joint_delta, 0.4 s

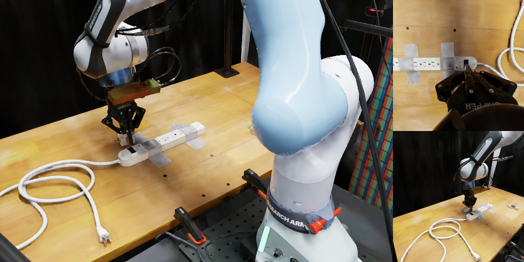R joints 9 32 0 -115 4 133 6, 524 91 62, -26 0 -97, -1 100 1, 0. Camera -348 492 726, 67 -49 -56, -59 -81 0

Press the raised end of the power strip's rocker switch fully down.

R504503498506494502509499
